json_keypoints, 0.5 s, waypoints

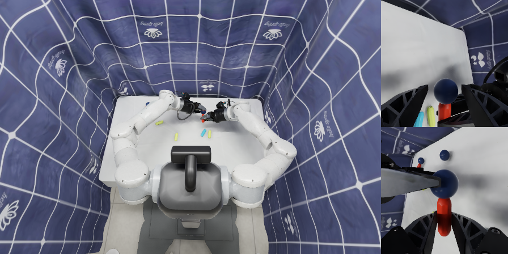R 471 -65 104, 14 81 -57, 20 -59 -78, 18. L 520 -52 121, 14 -81 -57, -19 -58 79, 48. Camera -177 -8 1230, 47 2 -88, 3 -100 0
{"right": {"points": [454.3, -161.8, 172.2, 467.4, -53.7, 118.3, 474.9, -76.0, 88.7]}, "left": {"points": [503.0, 45.4, 188.9, 513.0, -71.9, 147.5, 526.3, -32.1, 93.9]}}

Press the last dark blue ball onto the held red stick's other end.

{"right": {"points": [454.0, -161.5, 171.8, 468.4, -57.3, 112.6, 473.2, -71.9, 93.2]}, "left": {"points": [530.0, 113.5, 208.0, 546.8, 14.3, 134.1, 580.1, 66.3, 103.8]}}
